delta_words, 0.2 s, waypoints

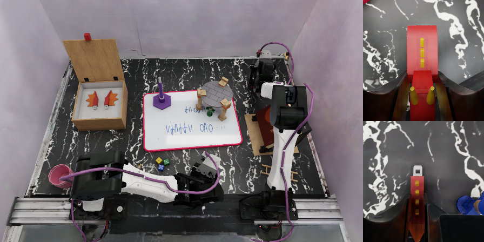R 359 911 791, 7 49 87, 100 -1 -7, 17. L 88 889 271, 37 64 67, 88 0 -48, 36. Camera 930, 1 86 51, 100 -1 0

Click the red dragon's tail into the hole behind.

R up 50 near 20 tipaway 0 close 17 L left 5 up 40 away 5 tipaway 0 close 36
